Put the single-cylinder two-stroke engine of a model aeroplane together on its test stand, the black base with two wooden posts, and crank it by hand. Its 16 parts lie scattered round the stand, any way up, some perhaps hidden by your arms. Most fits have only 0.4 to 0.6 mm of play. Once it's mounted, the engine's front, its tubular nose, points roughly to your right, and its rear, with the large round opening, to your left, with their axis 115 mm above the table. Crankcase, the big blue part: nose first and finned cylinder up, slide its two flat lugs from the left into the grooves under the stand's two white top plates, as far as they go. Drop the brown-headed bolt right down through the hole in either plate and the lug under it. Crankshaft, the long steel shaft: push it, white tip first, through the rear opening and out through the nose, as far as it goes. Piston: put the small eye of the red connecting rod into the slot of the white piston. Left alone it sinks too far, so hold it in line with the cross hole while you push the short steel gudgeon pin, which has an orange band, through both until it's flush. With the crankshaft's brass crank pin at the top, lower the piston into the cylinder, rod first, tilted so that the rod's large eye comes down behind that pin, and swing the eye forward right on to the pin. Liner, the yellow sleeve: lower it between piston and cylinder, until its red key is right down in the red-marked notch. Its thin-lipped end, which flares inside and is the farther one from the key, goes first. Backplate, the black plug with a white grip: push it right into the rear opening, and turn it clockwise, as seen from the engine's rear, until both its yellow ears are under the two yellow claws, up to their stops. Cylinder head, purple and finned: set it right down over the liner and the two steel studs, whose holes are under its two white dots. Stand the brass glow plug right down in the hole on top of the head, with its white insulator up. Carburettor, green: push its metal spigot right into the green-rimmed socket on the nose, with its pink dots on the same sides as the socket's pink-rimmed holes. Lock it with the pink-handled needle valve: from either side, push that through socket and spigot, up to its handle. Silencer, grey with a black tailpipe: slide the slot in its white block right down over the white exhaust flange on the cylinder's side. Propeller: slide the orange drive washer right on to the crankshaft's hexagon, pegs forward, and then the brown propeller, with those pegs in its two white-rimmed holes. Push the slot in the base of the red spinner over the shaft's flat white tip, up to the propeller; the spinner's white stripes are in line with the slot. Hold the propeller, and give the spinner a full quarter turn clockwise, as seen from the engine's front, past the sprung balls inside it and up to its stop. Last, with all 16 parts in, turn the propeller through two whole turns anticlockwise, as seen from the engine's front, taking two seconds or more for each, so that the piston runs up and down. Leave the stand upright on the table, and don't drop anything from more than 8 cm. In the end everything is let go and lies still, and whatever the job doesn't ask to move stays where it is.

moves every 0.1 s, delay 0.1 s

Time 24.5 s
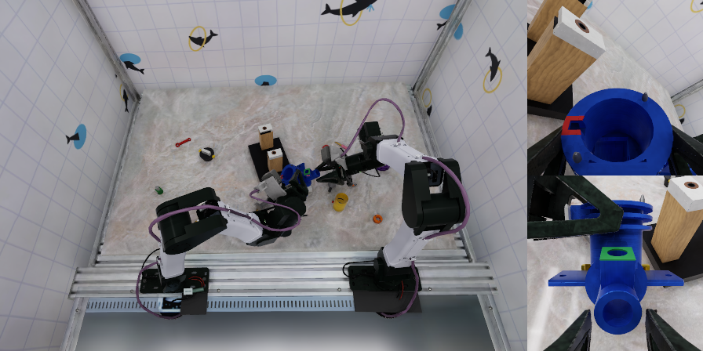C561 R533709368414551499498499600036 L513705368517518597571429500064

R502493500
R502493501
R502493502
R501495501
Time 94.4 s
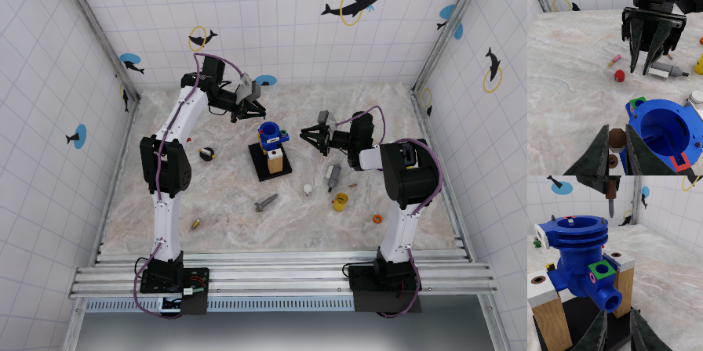C561 R522699403406511532532498595016 L496682409589546501500503400011

L499532508498497503500
L498525508499497503500
L498519508500497502500
L498517508500497502500
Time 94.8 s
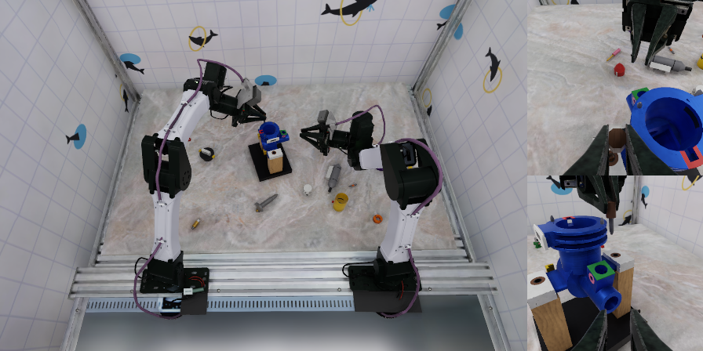C561 R522699403406511532532498595016 L496687409588547501500502400011

L499516508500497502500
L499514507500497502500
L498514507500497502500
L498512506499498502500
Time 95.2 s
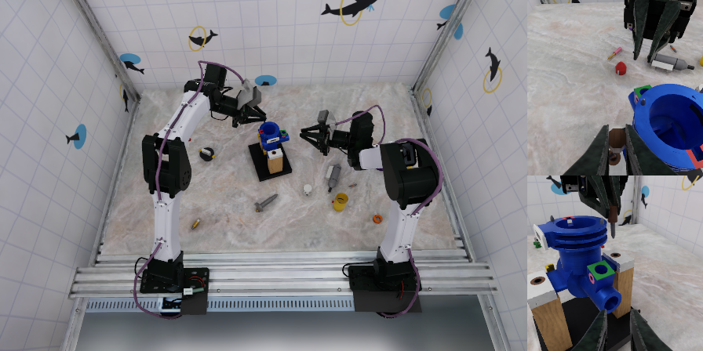C561 R522699403406511532532498595016 L496689410588547502501502400011

L499507505
L500504503
L501504503
L501504502
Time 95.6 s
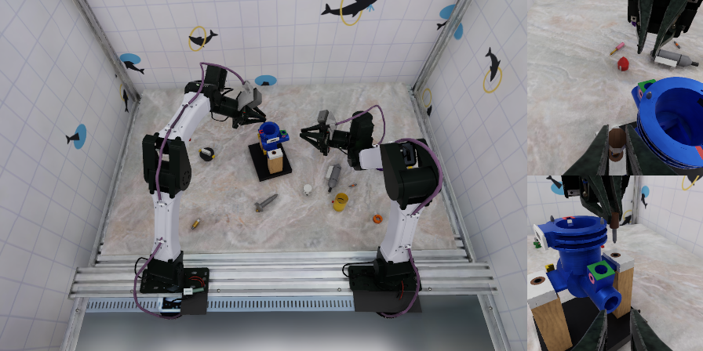C561 R522699403406511532532498595016 L496690410588548503502502400011

L501503502
L500502502
hold
L500498500
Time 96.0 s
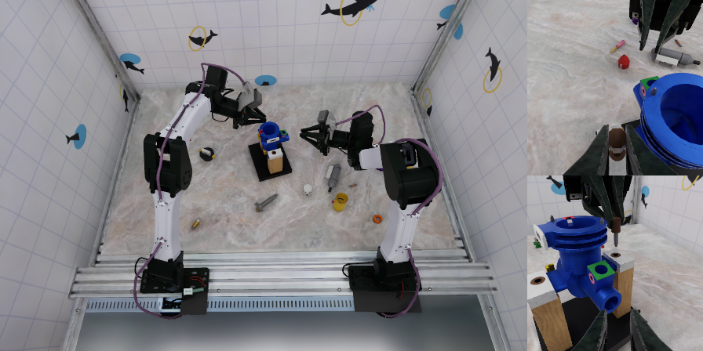C561 R522699403406511532532498595016 L496692411587548503502501400011

L500497499
L500498498
L500498499
hold
hold
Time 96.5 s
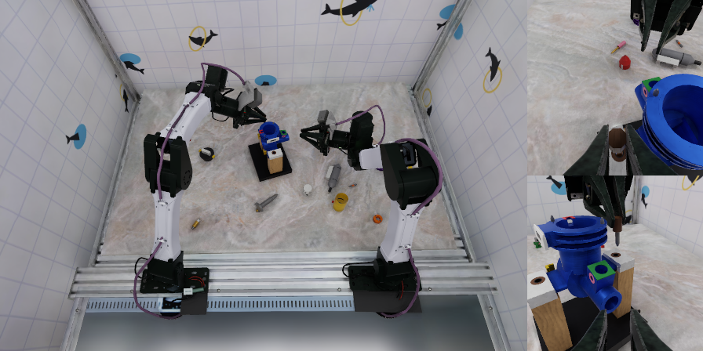C561 R522699403406511532532498595016 L496691411587548503502502400011

hold
L500500498
hold
L500503499
L500506499
L500507499
L500510498
L500513497498500501500
L500513498
L499510499
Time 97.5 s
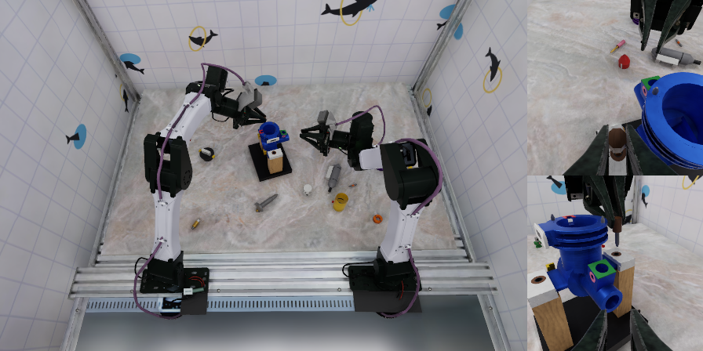C561 R522700402406511532532499595016 L496692411587549503502501400011

L499509499
L499509499
L500509499
L500509500
L500507500
L500503501
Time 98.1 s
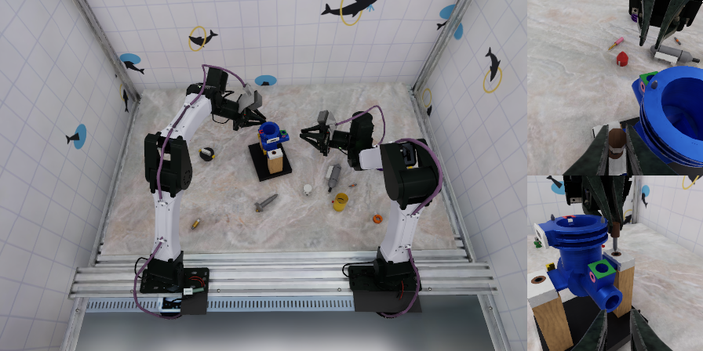C561 R522700402406511532532499595016 L496694411587549502502500400011

L500502501
hold
hold
hold
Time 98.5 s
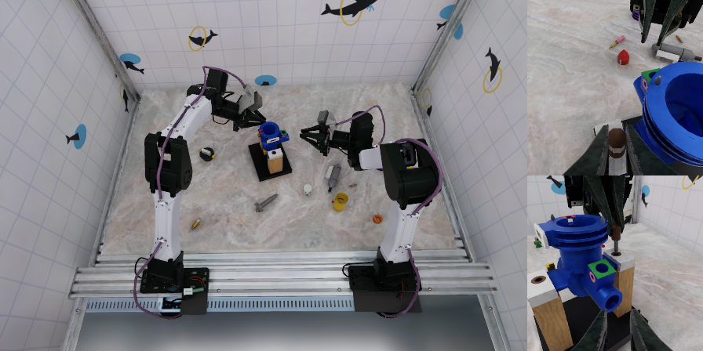C561 R522700402406511532532499595016 L496695411587549502502500400011

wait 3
L500501500
L501502500
L501502500
L501502500
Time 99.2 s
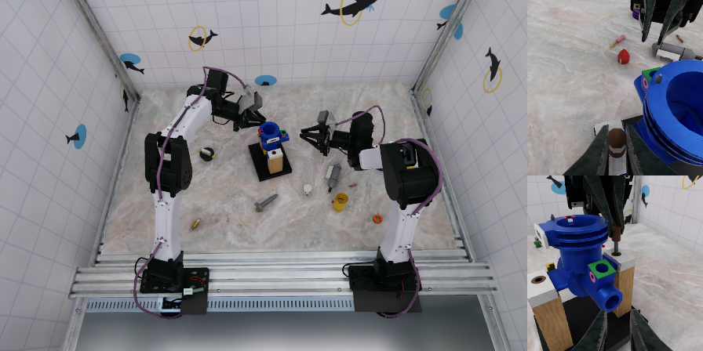C561 R522700402406511532532499595016 L496695411587549502503500400011

L501503500
L501502500
hold
hold
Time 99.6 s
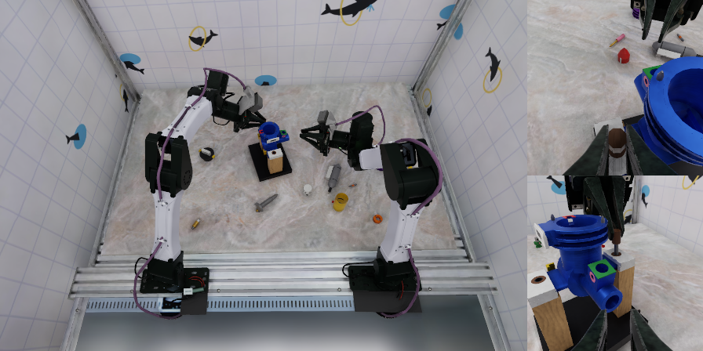C561 R522700402406511532532499595016 L496696411587549502502501400011

hold
L501502500
L501504501
L501506501
L501507501
L500508501
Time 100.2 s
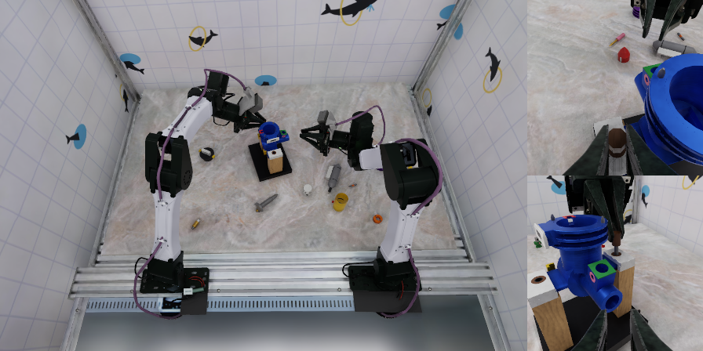C561 R522700402406511532532499595016 L496697411587549502502501400011

L500508501
L500507501
L500507501
L500507501
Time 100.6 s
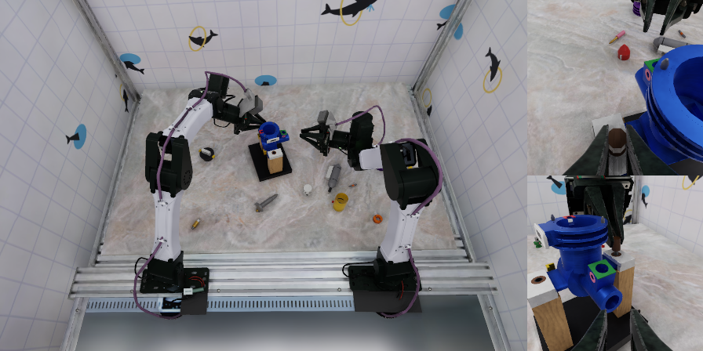C561 R522700402406511532532498595016 L496699411587549503502501400011

L500507501
L500507501
L500507501
L500507501
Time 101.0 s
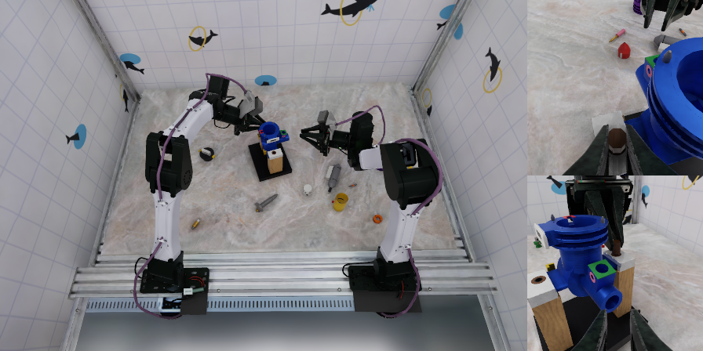C561 R522700402406511532532498595016 L496700411587549503502501400011

L500507501498500500500
L500506501
L500506501
L500506500
L500506500
L500506500
L501506500
L501506500
L501506500
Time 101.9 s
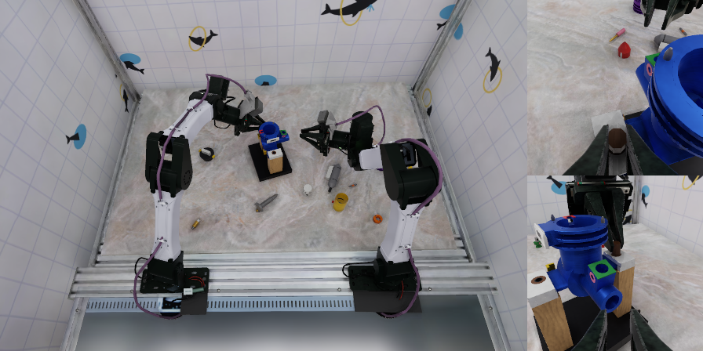C561 R522700402406511532532498595016 L496700411587549503502501400011

L500500500500500500500
hold
hold
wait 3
L500501500500500500514
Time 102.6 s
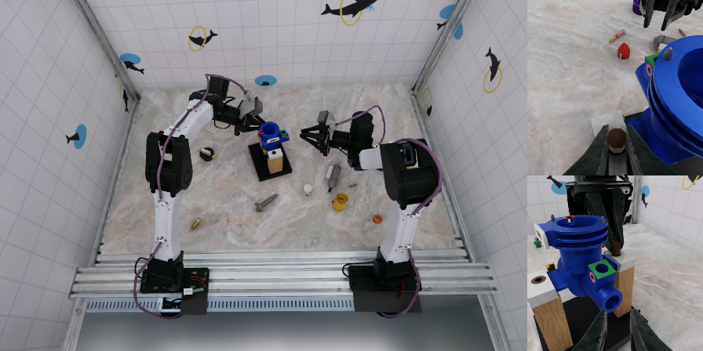C561 R522700402406511532532498595016 L496700411588548502502501400011

L500500500500500500510
L500500500500500500506
L500495500
L500495500
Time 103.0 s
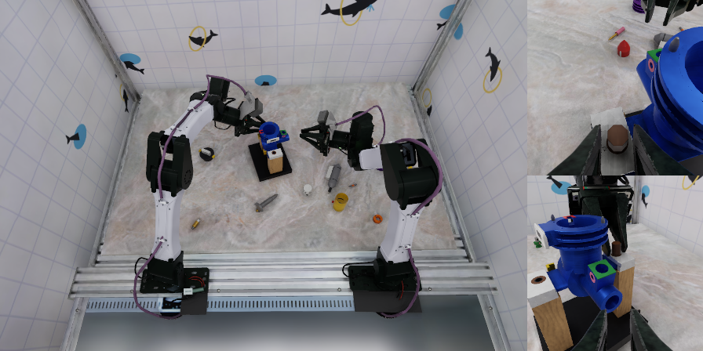C561 R522700402406511532532498595016 L496702411587549502502500400021

L500495500
L500495499
L500495500
L500495500
L500495500
L500495499
L500496500
L500496500
L500496500
L500496500
L500496500
L500496500
L500496500
L500496500
L500496500
L500496500
L500496500
L500496500
L500496500
L500496500
L500496500
L500496500
L500496500
L500497500
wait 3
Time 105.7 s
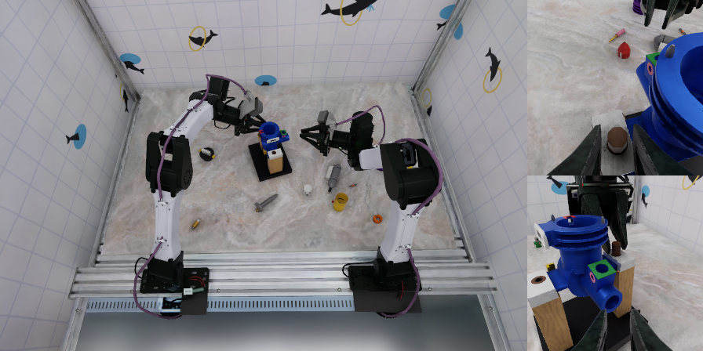C561 R522700402406511532532498595016 L496701411588548502502501400021

hold
R494515489493501489500 L487496495497501501500
R489529477486501479500 L474491490495501501500
R486526454487498469500 L467484490496501501500
R484520434490494462500 L460480493498500500500
R492518420493488458500 L464479498500500499500
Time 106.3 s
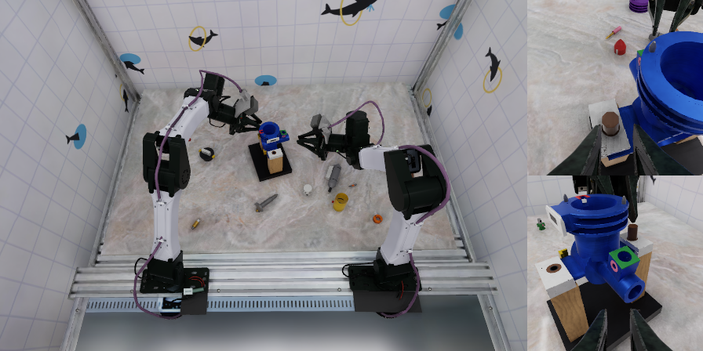C561 R519701395409528529530498595016 L491697410586550502502500400021

R502522412494484455500 L471481499501501498500
R503531421494479453500 L484489497500502497500
R500531433495475452500 L493498494498502497500
R490531452497470453506 L498504493496502497500
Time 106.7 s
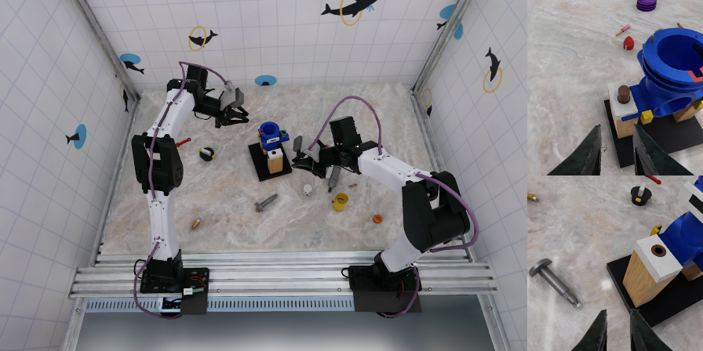C561 R513702373421560515511489599016 L482691412586551505504504400021

R485534463498467453506 L499504494496502497500
R483544470497466453507 L499504494496502497500
R485547470497465453500 L499503495496501497500
R488540471499466458506 L499503497497501497500
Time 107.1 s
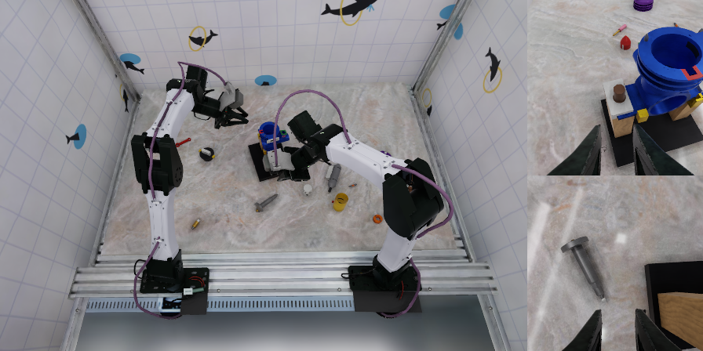C561 R501708364448585497472486595023 L482691411586551504502504400021

R488533474501466462500 L499504499497500498500
R494526478501473470500 L499505499
R498522482500479476500 L499506500
R510517486498487481500 L500507500
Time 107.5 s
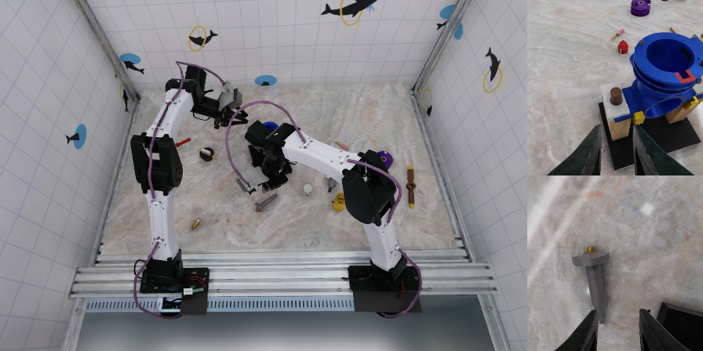C561 R490715359474596490441492580028 L482690410587549503502503400021

R514512490497493485500 L500507500
R517510492496496488500 L500507500
R515509491496497489500 L500507500
R513510492496498490500 L500507500
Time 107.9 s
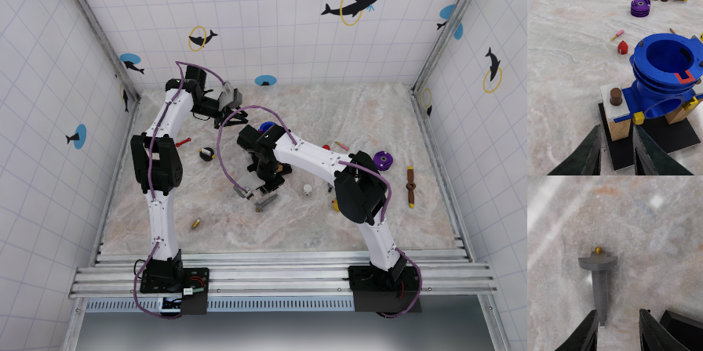C561 R489716358481598490435495576028 L482690410587548503502502400021

R512510492496498491500 L499506500
R511509493496498492500 L500504501
R510506493497499494500 L500504501
R507502495498499496500 L500503501
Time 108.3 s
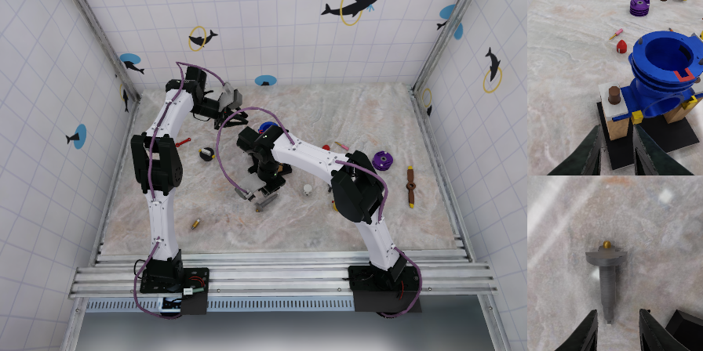C561 R491719357487598488434500575028 L482691410587548502502502400021

R504500496 L500503501
R501499498 L500503501
L500503501
L500503501
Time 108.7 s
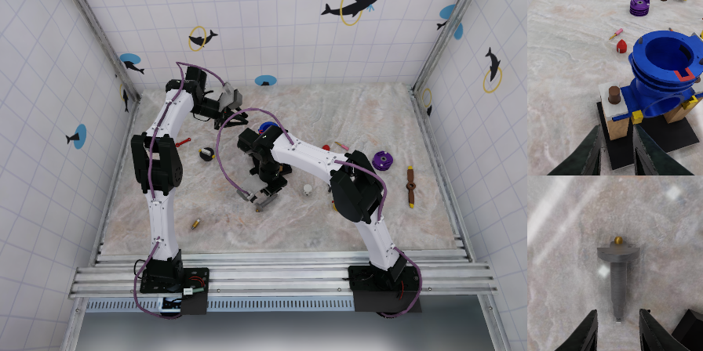C561 R493719356490599487434503575028 L482691410587549502502501400021

hold
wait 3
R495512500501500501500
R493521501502500502500
R491528501503501502500
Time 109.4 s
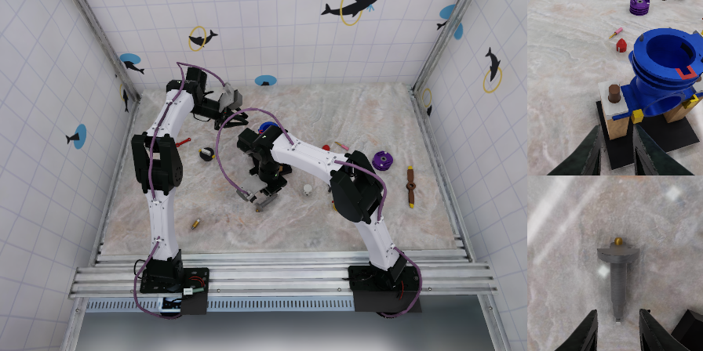C561 R493719356490599487433503575028 L482691410587549502502501400021

R493531501
R494527502
R495523503502502501500
R496520503
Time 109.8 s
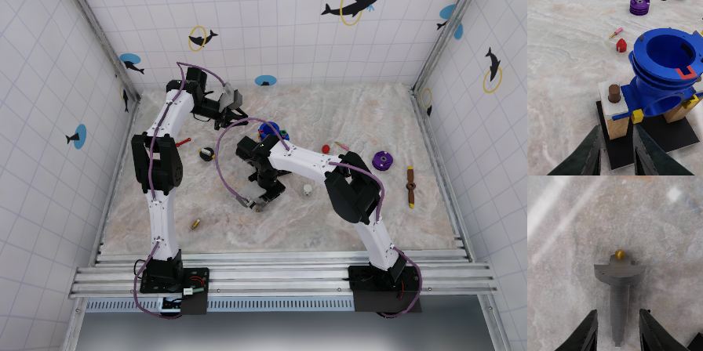C561 R492726355490599488432502573028 L482691410587549502502501400021

R497518502
R499517500
R500516499500502500500
R500516499
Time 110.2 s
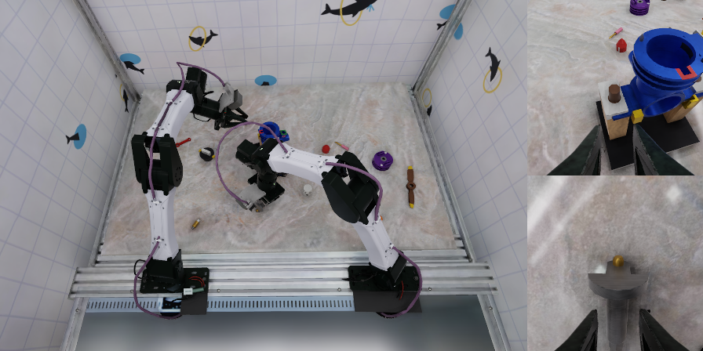C561 R491729354490599488432502573028 L482691410587549502502501400021

R500515500500503499500
R500513500
R499511500
R499508501
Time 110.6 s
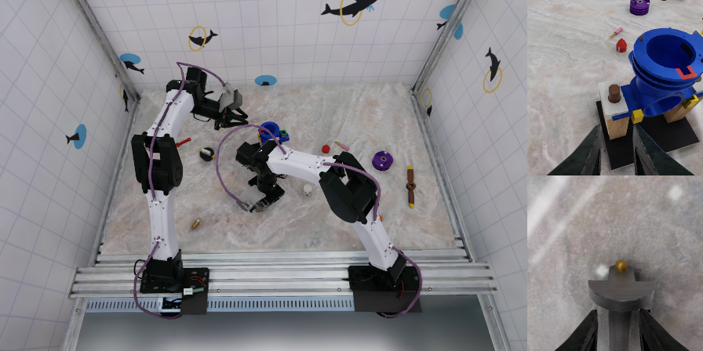C561 R491732354491599487432503573028 L482691410587549502502501400021

R499507501
R500507502
R500507502
R500506501
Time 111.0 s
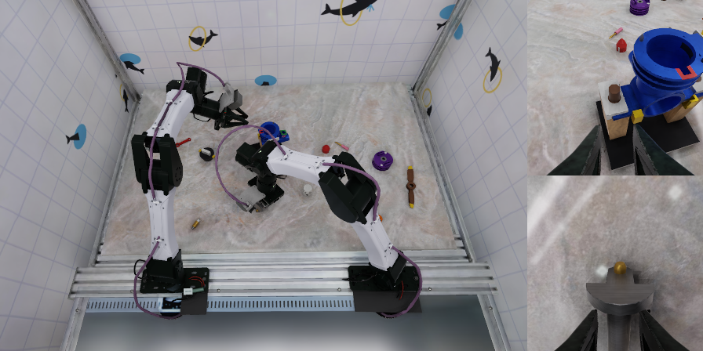C561 R491732354490599488433503574028 L482691410587549502502501400021

R501505500
R500503501
hold
hold
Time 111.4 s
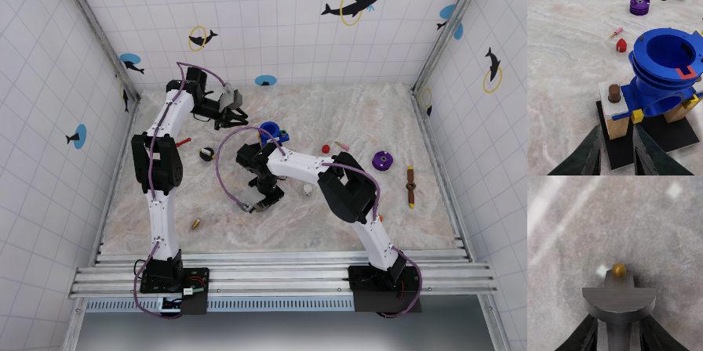C561 R491733354490599488434502575028 L482691410587549502502501400021

hold
hold
R500499500500499500491
R500499500500499500491
R501499500500499500484
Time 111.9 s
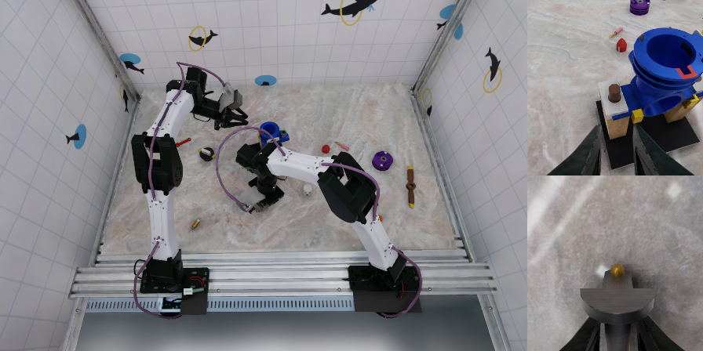C561 R491734354490599488434502575022 L482692410587549502502501400021

R501499500500499500486
R501499500500500500489
R500499500500500500493
R500499500500500500493
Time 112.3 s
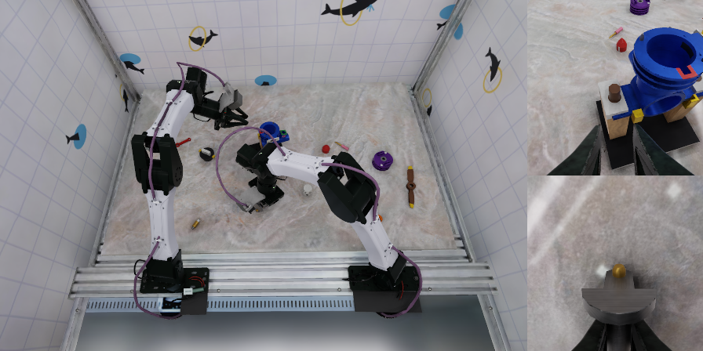C561 R491734354490599488434502575016 L482692410587549502502501400021

R501499500500500500493
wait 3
R500482499
R500465499
R500465499
R499469501
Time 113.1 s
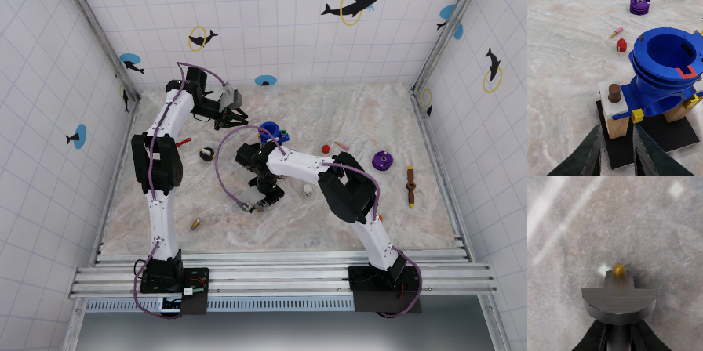C561 R491731354491599488434503575016 L482692410587549502502501400021

R501479499
R501482498
R499482500
R498482501
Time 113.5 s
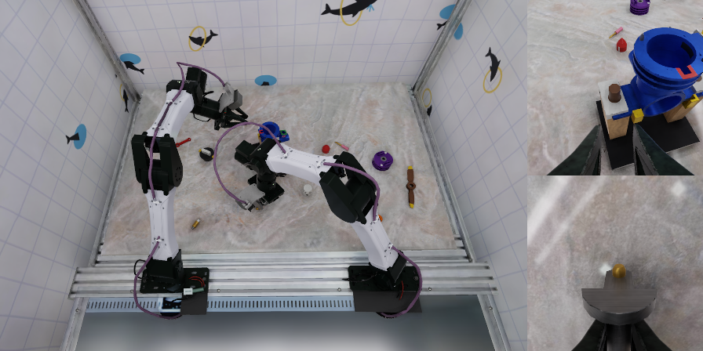C561 R492729354492599487434505575016 L482692410587549502502501400021

R498482501502500503490
R498484501502500503490
R498487501
R498491501
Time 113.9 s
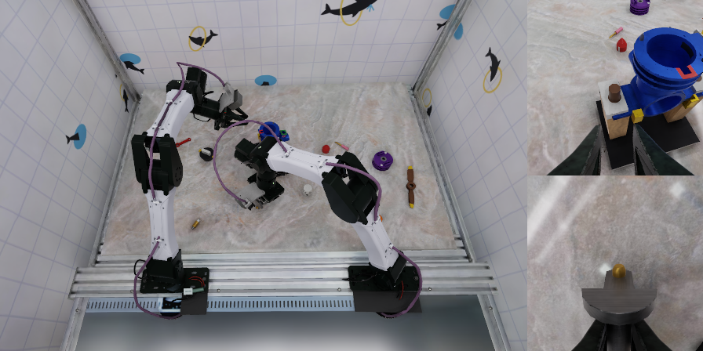C561 R491726354492599488434504575016 L482692410587549502502501400021

R499497501
hold
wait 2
R489493512513508508490 L497498493494497499500
R479484525525517515490 L495497486488493499500
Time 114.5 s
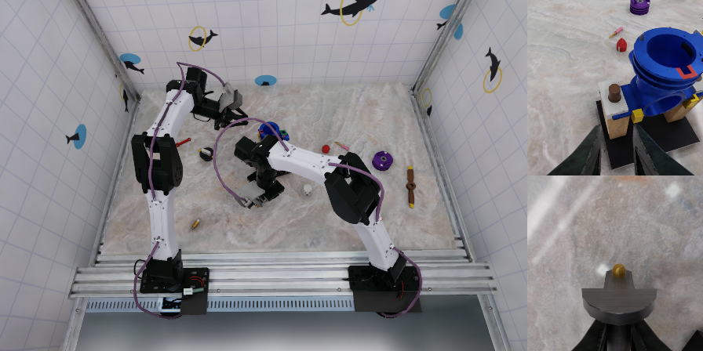C561 R491725354490599489434502575016 L482692410587549502502500400021

R486475521533526521490 L492497473481489498500
R492469516537532526490 L489486464480487498500
R504470509535536531490 L489476461482487498500
R509469508533538536490 L490473461483486498500
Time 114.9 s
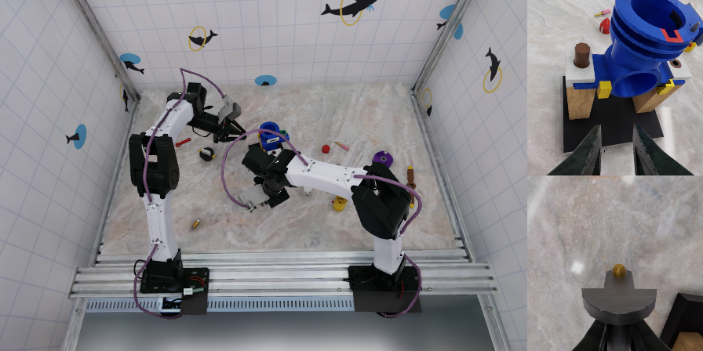C561 R494719353478596517451474583015 L479700400587550497512474404021

R512471511530538541490 L492480461480486498500
R514471511528537545490 L494486461476485498500
R506472517524534546490 L496488465475485498500
R497472522522531547490 L497487468475485497500
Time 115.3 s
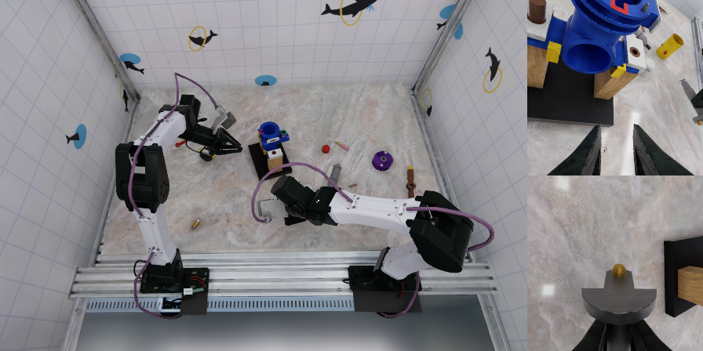C561 R506716348463580547488445583016 L476699387586550497525451417021

R480475533519528543490 L498484471475485497500
R471479538516524539490 L499483474475485497500
R469486538513520531490 L501482476475485497500
R474497532509516524490 L502481477474485497500
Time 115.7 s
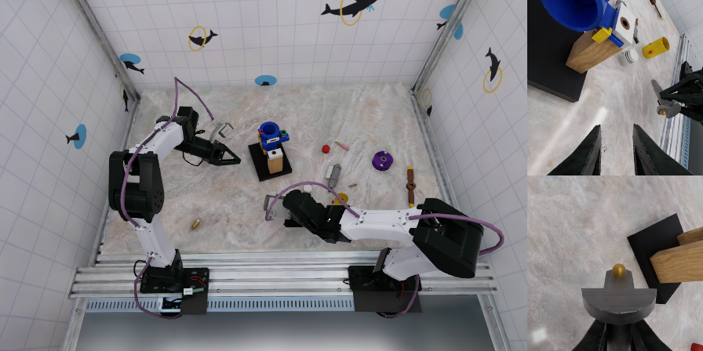C561 R504716352456562565522437574016 L475701378586551494538430439021

R483496523507512518490 L503481478474485497500
R488490518507509515490 L504481478474485497500
R491485514507507513490 L505482476473485497500
R492486513507506511490 L505483476473485497500
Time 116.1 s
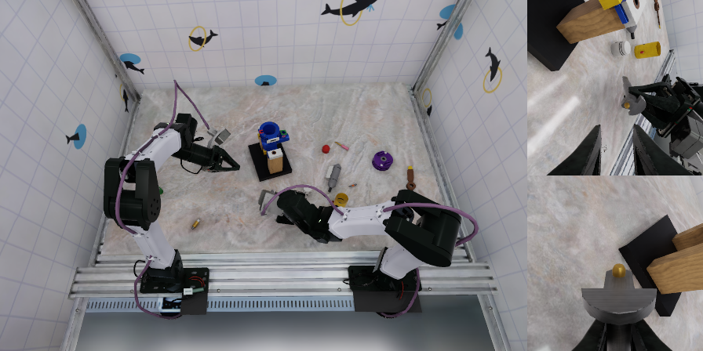C561 R501718356456557570533438571016 L474701371586551493547417469021

R493489511506505510490 L505484477473486498500
R494490511506505509490 L505485478473486498500
R494490509505504508490 L505486481473486498500
R495490507505503508490 L506487482472486498500
